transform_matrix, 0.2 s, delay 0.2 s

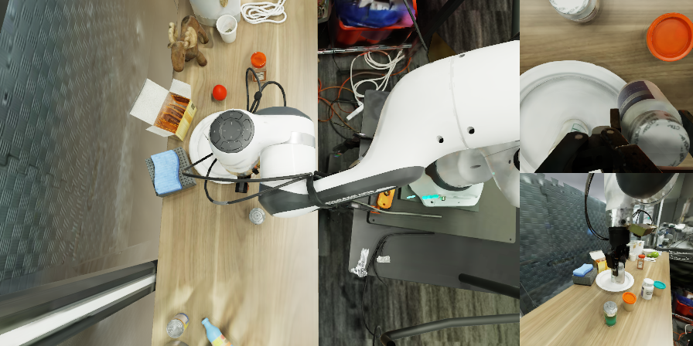R 540 114 130, -2 -2 -100, -8 100 -2, 47. Camera 473 254 932, 4 -17 -99, -98 -18 -1
matrix: -0.996 -0.084 -0.024 0.540 -0.083 0.996 -0.019 0.114 0.026 -0.017 -1.000 0.130; gripper: 0.047

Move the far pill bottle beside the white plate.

matrix: -0.995 -0.095 0.007 0.519 -0.095 0.995 0.004 0.042 -0.007 0.003 -1.000 0.123; gripper: 0.007
